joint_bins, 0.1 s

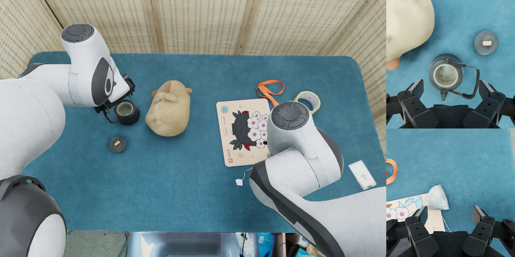R joints -5 0 11 -146 -27 140 75, 441 -242 135, -1 -29 -96, -100 2 0, 70. L joints 0 19 5 -118 -2 137 94, 588 306 136, 0 0 -100, -74 67 0, 85. Camera 224 26 879, 37 2 -93, 10 -100 1

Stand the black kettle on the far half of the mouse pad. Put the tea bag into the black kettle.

128 136 128 132 120 128 136 210 129 132 127 131 127 129 132 255
